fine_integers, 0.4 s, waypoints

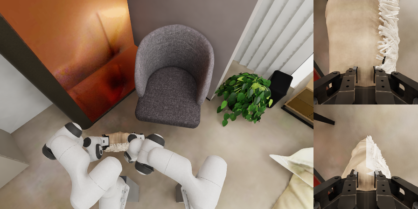R 412 199 406, 28 10 -96, -95 -8 -29, 22. L 389 432 414, 29 -17 -94, -96 -9 -28, 22. Camera -82 -36 1961, 48 2 -88, 1 -100 -2
41152,19887,40609,-21255,19271,-2034,2217,38865,43248,41355,-22121,20605,-5071,2195

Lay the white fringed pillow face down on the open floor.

41173,19682,39184,-21129,19476,-1933,0,39278,43319,40548,-21767,20873,-5046,0
